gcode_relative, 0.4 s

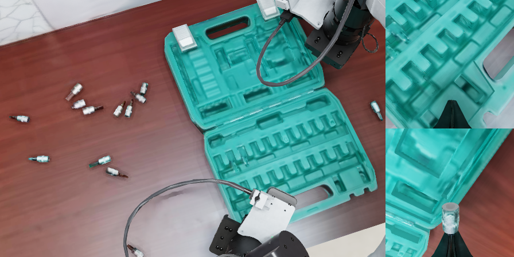R 386 -305 86, 4 -1 -100, 59 -80 3, 3. L 164 -113 41, 48 -44 -76, -68 -74 0, 0. Camera 142 -6 769, 26 -7 -96, -29 -96 -1

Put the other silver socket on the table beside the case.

T1 G91 G1 X29.4 Y-45.8 Z-6.5 A0.2 B0.1 C8.6 S0.0
